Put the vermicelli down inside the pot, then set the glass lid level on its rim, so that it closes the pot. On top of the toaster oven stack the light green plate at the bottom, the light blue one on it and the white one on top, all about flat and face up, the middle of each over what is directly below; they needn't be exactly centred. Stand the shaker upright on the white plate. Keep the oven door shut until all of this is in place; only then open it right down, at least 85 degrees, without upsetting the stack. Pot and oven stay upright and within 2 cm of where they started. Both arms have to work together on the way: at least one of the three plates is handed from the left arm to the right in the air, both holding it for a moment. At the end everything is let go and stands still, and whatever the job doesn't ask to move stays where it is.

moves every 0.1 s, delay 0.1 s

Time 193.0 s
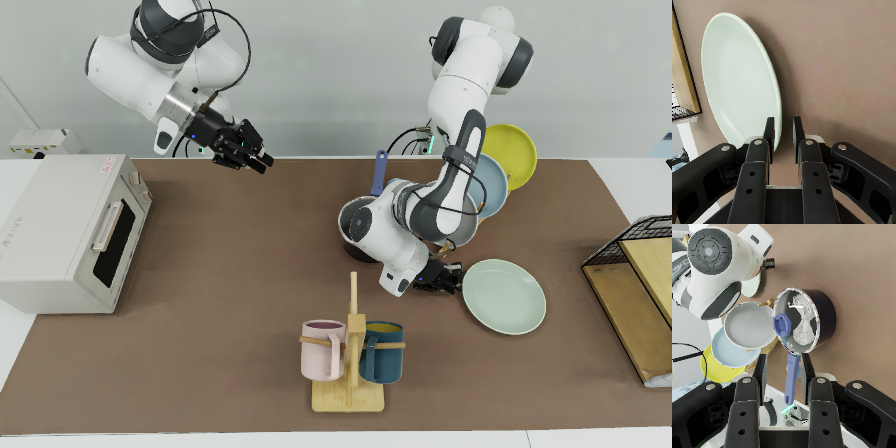C554 R466646391577563489438577510030e403583515 L578714353572570495430572505019e583616451

hold
hold
R500501498 L501499502
R500501498 L501498502
R499501498 L501498502
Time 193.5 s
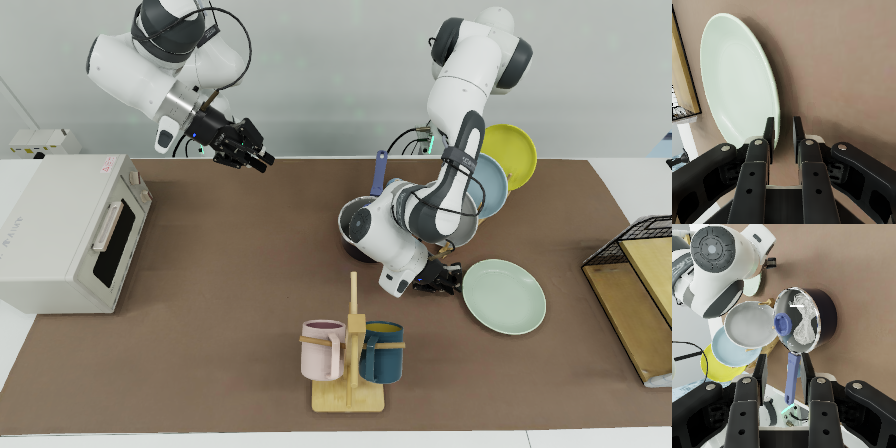C554 R466646391577563489437577510030e403583516 L577714353572570495431572505019e583617451

R500501498 L501498502
R500501498
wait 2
L503501501
L506503500
L513507499
L518511499
L521515499
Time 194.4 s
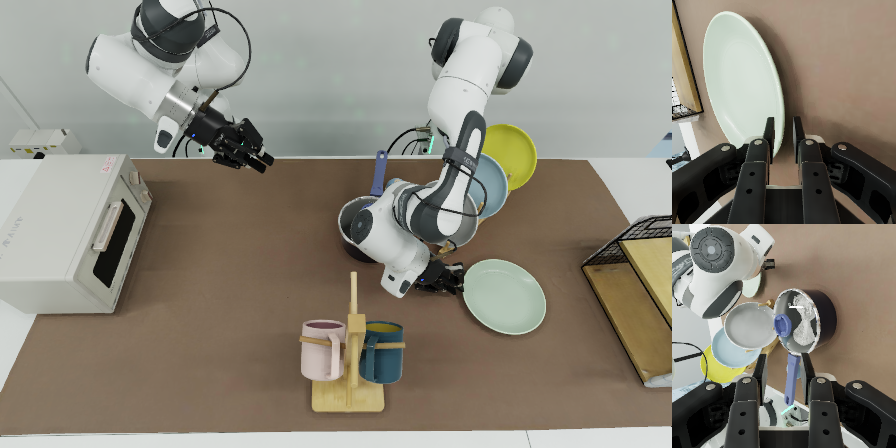C554 R466646391577563488437577510030e403583516 L579714353572569495431573504019e583617451

L522517499
L520517499
L518515499
L512512499
L508508500
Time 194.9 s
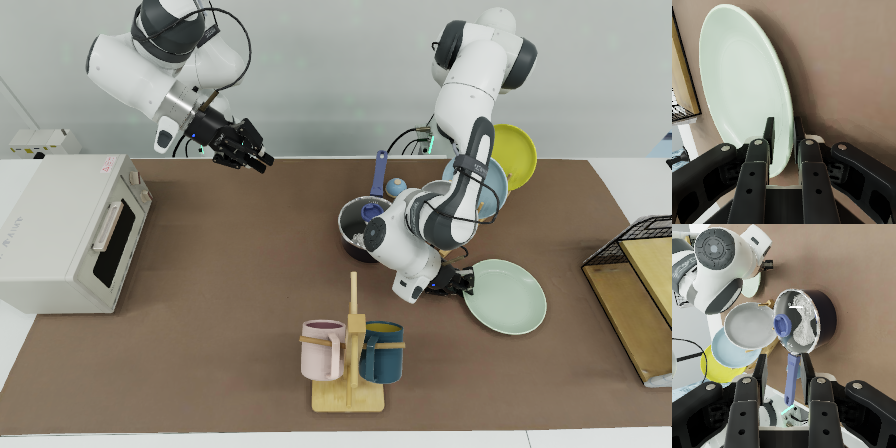C554 R466646391577563488437577510030e403583516 L586718352572569497431572504019e585617450

L505506500499503501481
L504505499499503501481
L501503499499503501483
L499502500499502501493
L499502501499502501494
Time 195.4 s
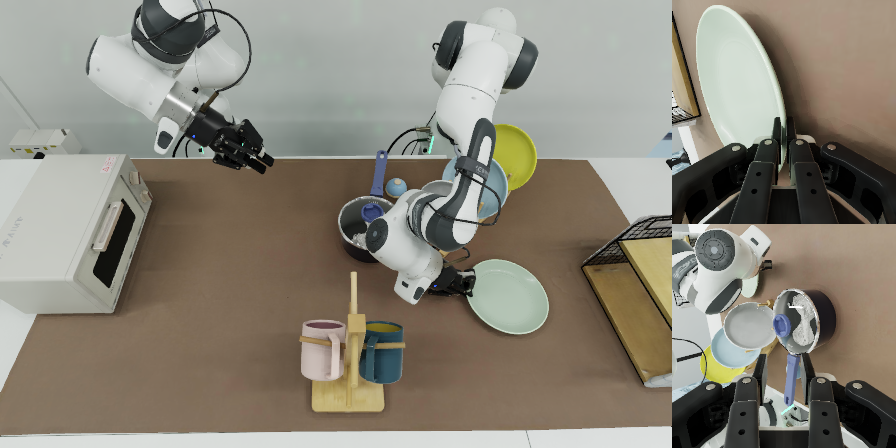C554 R466646391576563489437577510030e403583515 L587719352572569497431573504007e585617450

L499502501499502501494
R510507498 L499494501
R519514497 L499487501
R520516498 L494474503499504501494
R516515499 L490463505500507501494
R508510500 L480456510500513500494
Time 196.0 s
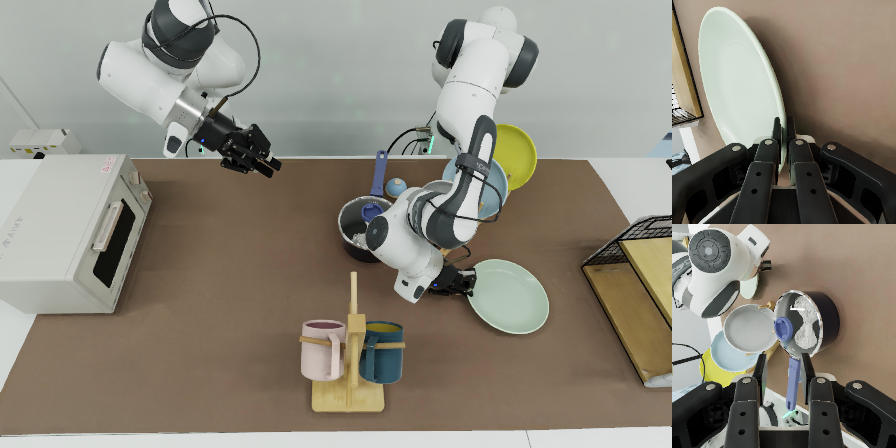C554 R470649390576563488437577511030e404583514 L586716351572569495431572505006e585615451

R502504501 L473452516499518499494
L462455522499525499494
L454459527498531499494
L450462530498535498494
L449463532498537498494
